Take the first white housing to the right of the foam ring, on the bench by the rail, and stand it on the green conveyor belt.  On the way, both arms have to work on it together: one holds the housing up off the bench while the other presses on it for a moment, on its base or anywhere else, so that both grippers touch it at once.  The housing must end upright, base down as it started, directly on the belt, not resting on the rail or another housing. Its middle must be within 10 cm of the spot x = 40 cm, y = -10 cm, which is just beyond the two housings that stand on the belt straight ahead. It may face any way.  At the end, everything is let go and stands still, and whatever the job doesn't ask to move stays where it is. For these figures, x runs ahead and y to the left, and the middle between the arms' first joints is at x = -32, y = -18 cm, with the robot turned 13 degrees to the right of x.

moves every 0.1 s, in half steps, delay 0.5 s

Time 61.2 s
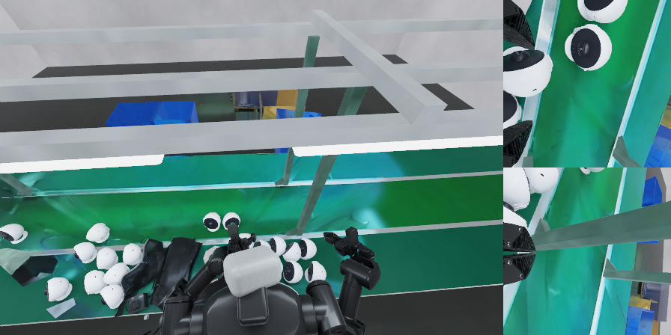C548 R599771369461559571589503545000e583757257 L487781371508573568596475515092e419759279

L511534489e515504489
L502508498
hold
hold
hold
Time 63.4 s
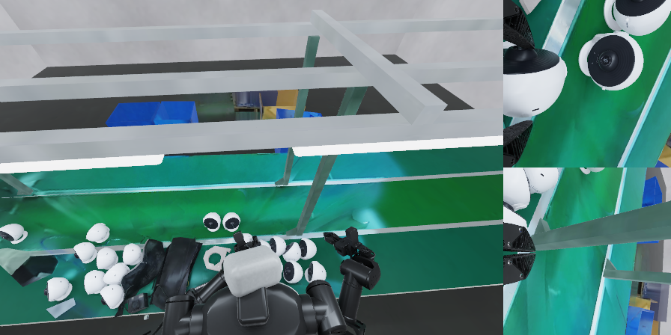C548 R599771369461559571589503545000e583757257 L488808376494572569591476533092e427762275

L502498502500498500460
L500498502500498500460
L500498502500500500460
L500500502500500498460
L500500502500500500460
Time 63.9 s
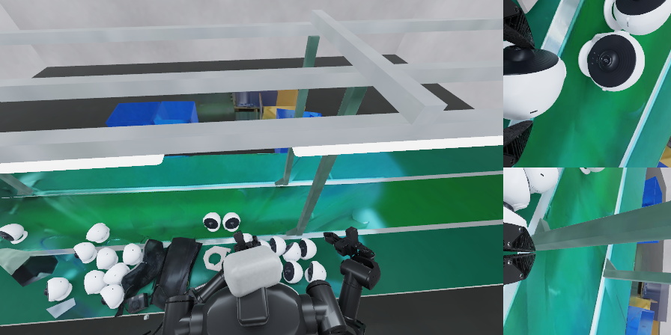C548 R599771369461559571589503545000e583757257 L488809377494572569591476533092e427762275

hold
hold
hold
hold
L498486502
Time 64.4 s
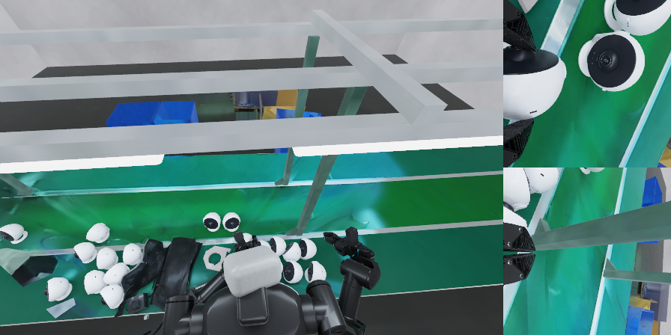C548 R599771369461559571589503545000e583757257 L488809377494572569591476533087e427761276

L496474502
L493440514502510498490
L491414521502520498490
L484388531504522500490
L486378529504522500490
L488372529506522500490
L488374529506522500490
L490382529504522500490
L488388529504522500490
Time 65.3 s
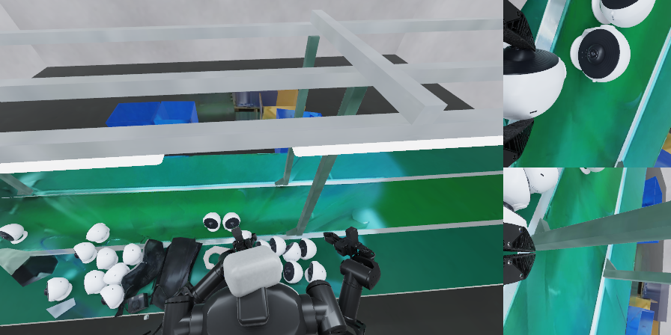C548 R599771369461559571589503545000e583757257 L487796378502574568595476522087e421758282

L491430521506512500490
L491470513
hold
hold
hold
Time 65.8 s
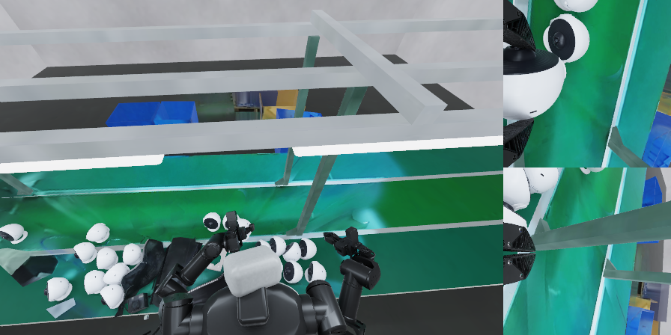C548 R599771369461559571589503545000e583757257 L486768383518574565597476501087e413751294

hold
hold
hold
R488504505500498502500e496502502
R451514513500492502500e486506503
R400524523502484502500e474510504
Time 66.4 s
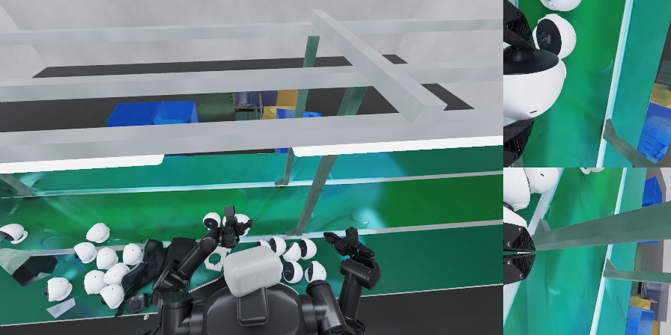C548 R599771369461559571589503545000e582758257 L485764385518572567597476500087e412748298

R350528530504476504500e462514505
R310524528506470506500e451516507
R280512524509466509500e445516508
R261492514511464511500e441514508
R255472500515462513500e439512508
R264452486519464515500e440510504
R289442476517470515500e444506502
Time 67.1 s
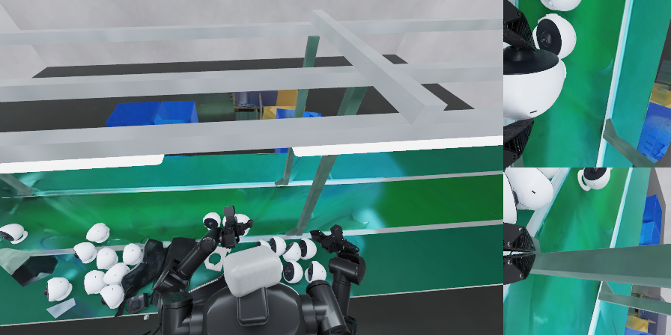C548 R572777375450557566581504558000e576760258 L485764385518572567597476500087e412748298

R321436472515476513500e454504503
R365442473513482513500e464502502
R419460481509488509500e478500501
R468484492504494504500e490500501
R492496499
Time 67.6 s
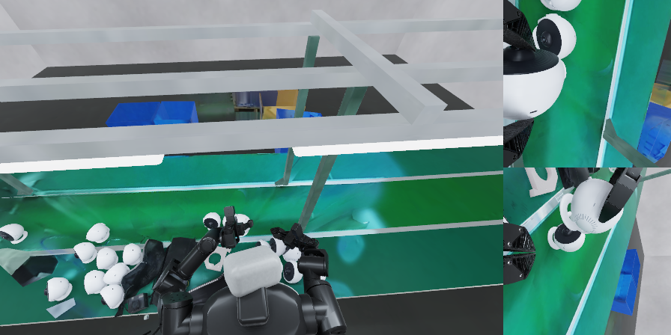C548 R515770374427542554560502580000e563762259 L485764385518572567597476500087e412748298

hold
hold
hold
R498500504
R496500504500502498500
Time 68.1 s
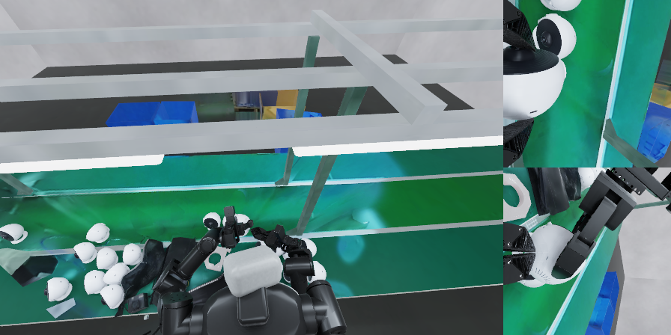C548 R496762371420534549553500585000e557763259 L485764385518572567597476500087e412748298

R496500504e532500508
R492498501e541500511
R496502502
R494502502
R494502504e531498510
R494502504e541498513
R496504502
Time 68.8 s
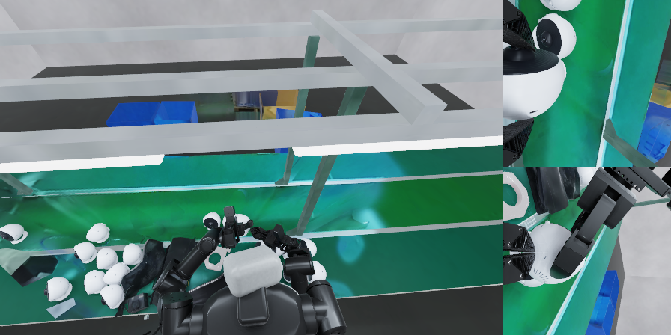C548 R496762372421535550554500584000e560763260 L485764385518572567597476500087e412748298

R494504502
R494504502e531496510
R494504502e539494515
R500500500500500500500
hold
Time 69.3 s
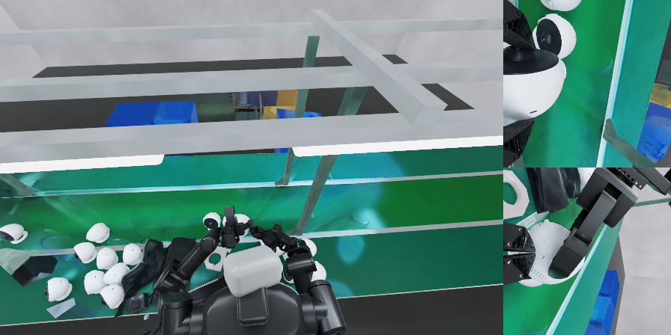C548 R494762372421534550553500584000e567762262 L485764385518572567597476500087e412748298

hold
hold
hold
R498500500500498500500
R498502502
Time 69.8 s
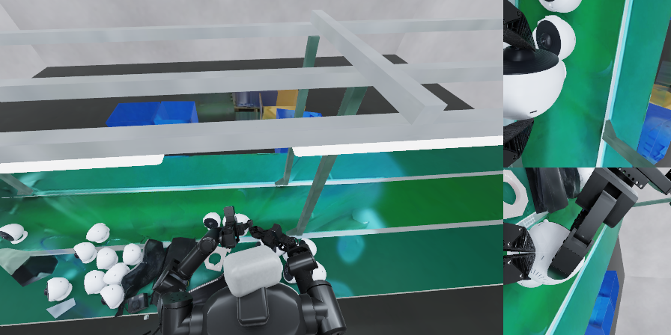C548 R494763373421534550554500584000e571762264 L485764385517572567597476500087e412748298

hold
Re518496507
R523482485e536492496
R546462469
R569446460502500498540 L496502502
R577440455502500498540 L494502504
R575444461502502498540 L496500502
R566450464502502498540e534484474 L496500502
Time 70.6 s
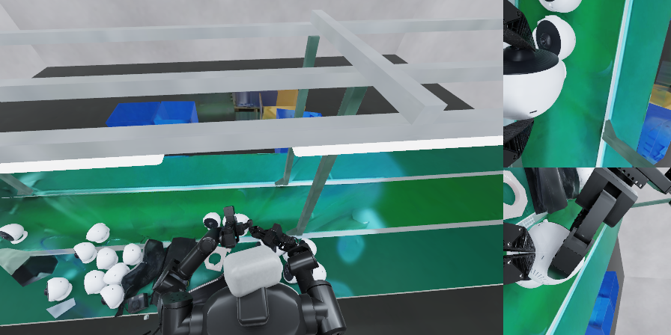C548 R495762372420534549553501585000e574761263 L486764385519572567597475499087e412748298

R539474481500500498540e527488488
R518494497500500498540
R502500500500500500530
R502500500502500500518
R500500500500500500508
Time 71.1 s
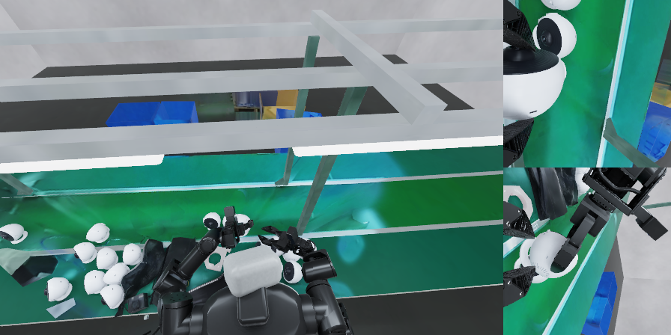C548 R511747361420534549552501585048e581758258 L486764385518572567597476500087e412748298

hold
hold
hold
hold
hold
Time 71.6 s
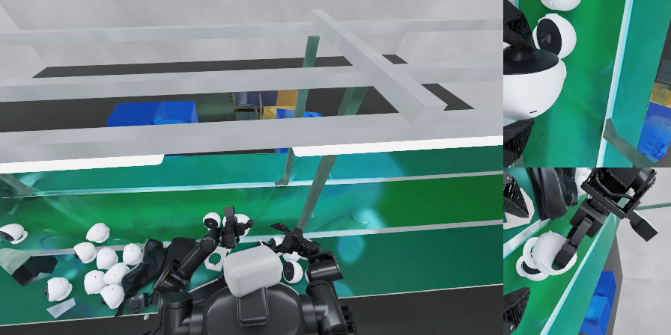C548 R513747360420534549553501585092e583757256 L485764385518572567597476500087e412748298

hold
L497502508e502500502
L490506527500496500490e503494510
L482512553498492500490e505488522
L473516576498490500490e506480532
L459518598500488500490e505474540
L447518611500486502490e507468545
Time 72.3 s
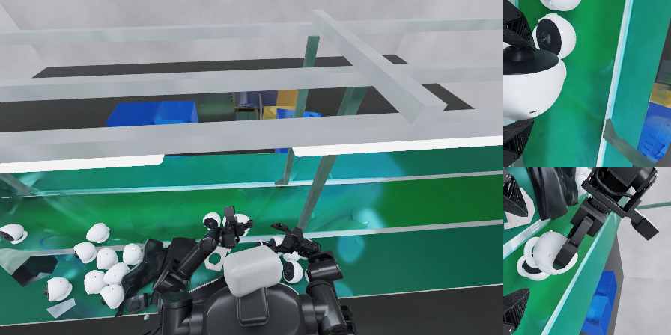C548 R513747360420534549553500585093e583757256 L485765386518572567597476500087e412747299

L436516616500484502490e509464551
L428512618500482500490e509458551
L418508615500482500490e509454551
L415502609500482500490e511452549
L413498597500484500490e511452545
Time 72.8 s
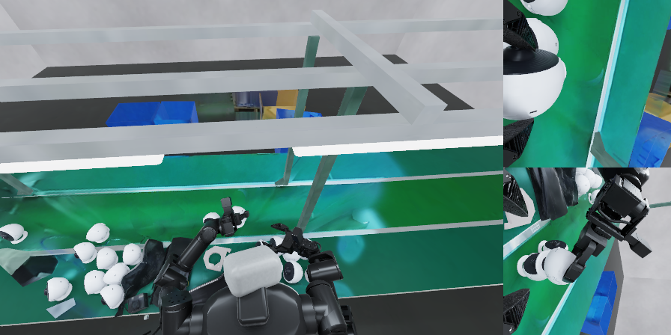C548 R513747360420534549553500585093e583757256 L476769406511572568597477509087e413742306

L418496583500486500490e509454539
L423494569500486500490e508456533
L436492554500488498490e506462526
L453494537500492498490e505472518
L472496522e503484510
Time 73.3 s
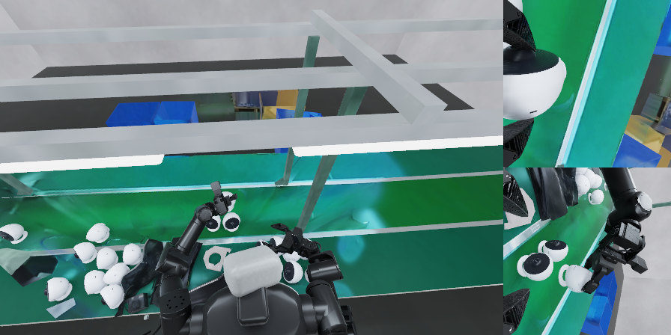C548 R513747360420534549553500585093e583757256 L455771434501572569595477523087e414732317

L493498508e504494504
L504498502
L504498500
hold
hold
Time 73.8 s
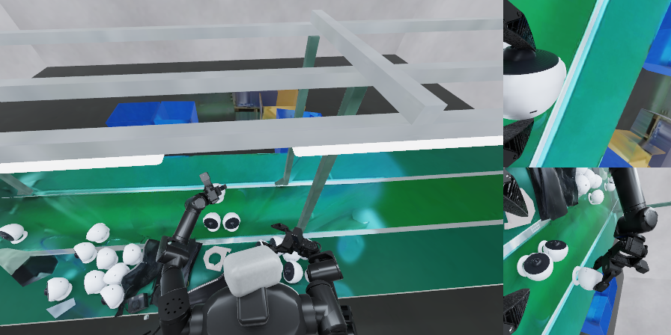C548 R513747360420534549553500585093e583757256 L440770446495572569592476531087e416724324

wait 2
L504524504500498498490e508506501
L503582510498496496490e526516500
L502650506e542528499
L499686492e550534497
L497670480498500504490e548530495
L497614480498502506490e534520496
L499550488e518508499
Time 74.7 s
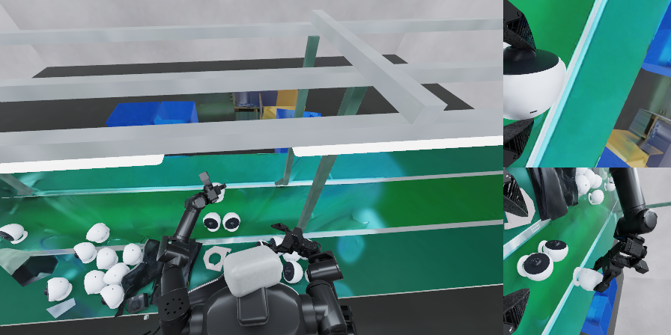C548 R513747360420534549553500585093e583757256 L441774449496571570591474531087e419725324

L500508500
hold
hold
hold
hold
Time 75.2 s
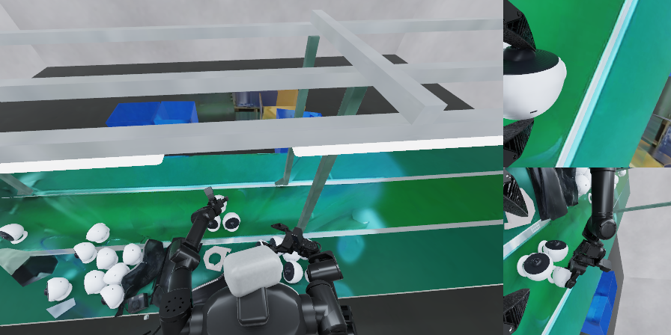C548 R513747360420534549553500585093e583757256 L441807446495572569592477531087e427730324

L500502502
L500506500502498498490
L500508500
L500510498
L500508498
L500508500
L500510500
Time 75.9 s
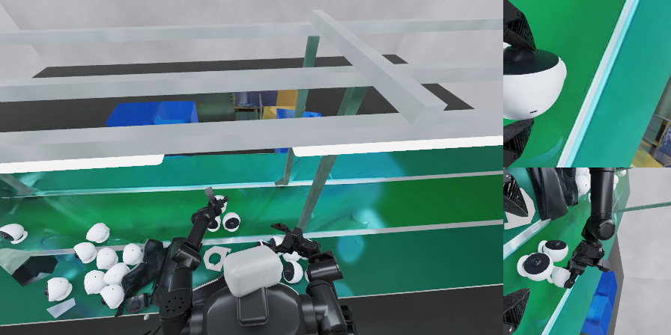C548 R513747360420534549553500585093e583757256 L441807447495572570592476532087e428730324

L500510498
L500504500
L500506498
L500500500
hold
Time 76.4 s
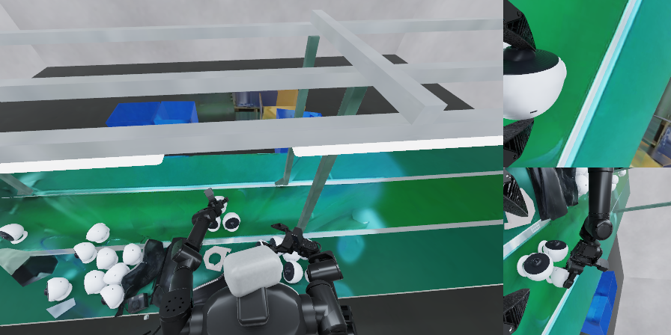C548 R513747360420534549553500585093e583757256 L441809447495572570592475532087e429731324

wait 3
L500502500500500500514
L500500500500500500506
L500500500500500500505
hold
hold
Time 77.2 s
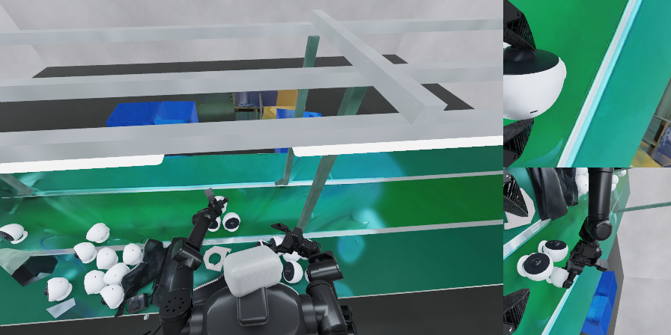C548 R513747360420534549553500585093e583757256 L441809447495572570592475532087e430730324

hold
hold
L501492488
L501480478
L503454458
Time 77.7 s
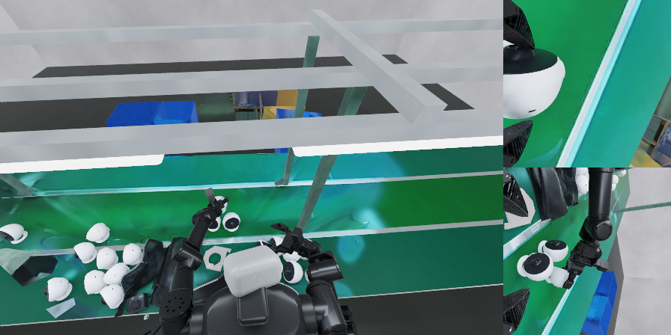C548 R513747360420534549553500585093e583757256 L441809447495571570592475532092e428731322

L504432440
L504414434
L506408434
L506414446
L505428456
L502460476
L500486494
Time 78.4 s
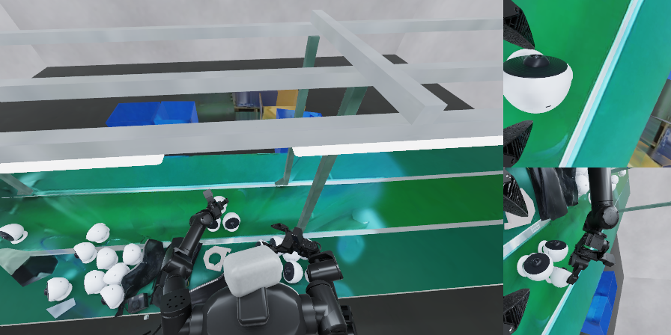C548 R513747360420534549553500585093e583757256 L441797435494572569591476533092e416737314

hold
hold
hold
hold
hold
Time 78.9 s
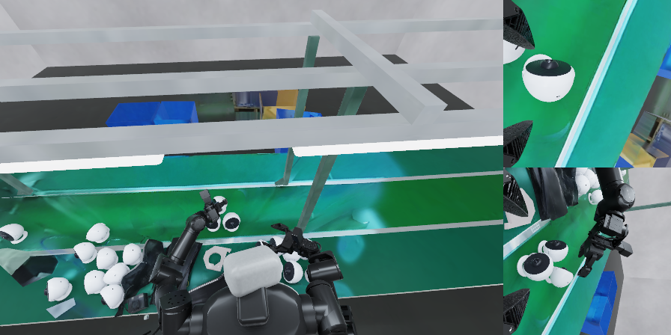C548 R513747360420534549553500585093e583757256 L442783426495571570592475532092e408740306

hold
hold
hold
hold
hold
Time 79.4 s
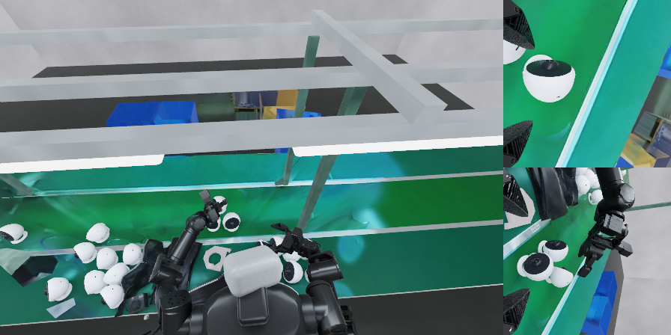C548 R513747360420534549553500585093e583757256 L442783426495572570592475532092e408740306

hold
hold
hold
hold
hold
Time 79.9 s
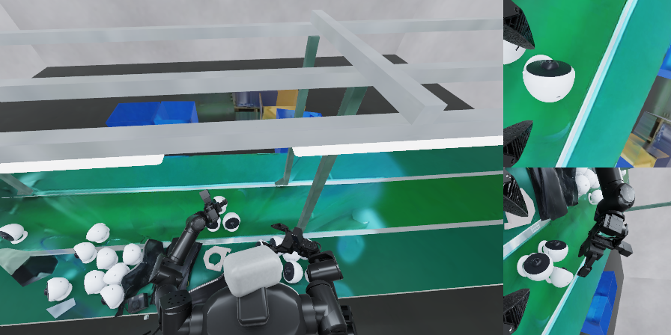C548 R513747360420534549553500585093e583757256 L442783426495572570592475532092e408740306

done
